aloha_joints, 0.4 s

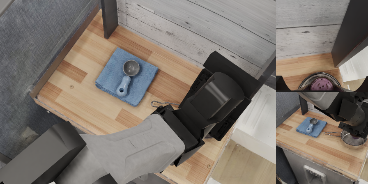R joints -20 87 34 10 -8 -8, 337 -104 38, 73 -12 -67, -16 -99 1, 48. Camera 53 -100 766, 31 18 -93, 51 -86 0
[-0.349, 1.526, 0.600, 0.181, -0.138, -0.132, 0.65]

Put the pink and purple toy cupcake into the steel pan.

[-0.349, 1.528, 0.577, 0.168, -0.136, -0.134, 0.46]
